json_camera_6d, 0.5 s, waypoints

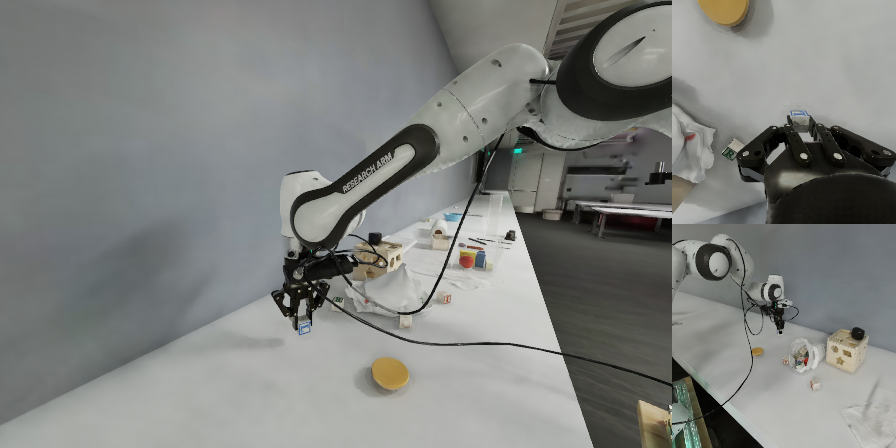R -80 231 570, -2 98 21, -88 8 -48, 30. Camera 391, 2 -98 -19
{"arm": {"position": [-0.080, 0.231, 0.570], "rotation": [0.482, 0.194, -0.854, -0.876, 0.084, -0.475], "gripper": 0.030}}

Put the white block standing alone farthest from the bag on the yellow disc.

{"arm": {"position": [0.008, 0.216, 0.515], "rotation": [0.694, 0.155, -0.703, -0.720, 0.117, -0.684], "gripper": 0.000}}
